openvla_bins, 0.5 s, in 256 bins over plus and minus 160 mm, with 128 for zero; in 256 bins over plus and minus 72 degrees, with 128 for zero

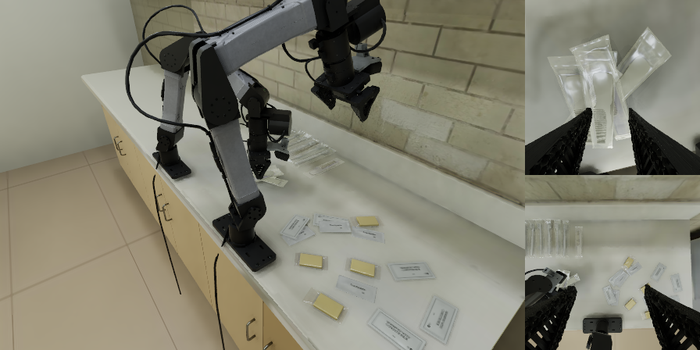R 197 -151 681, 36 59 72, 59 45 -67, 94. L -13 -10 970, 0 85 53, 13 53 -84, 52. Camera 562, 0 -83 -56

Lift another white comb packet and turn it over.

128 128 128 128 128 128 255 128 128 128 128 128 128 140
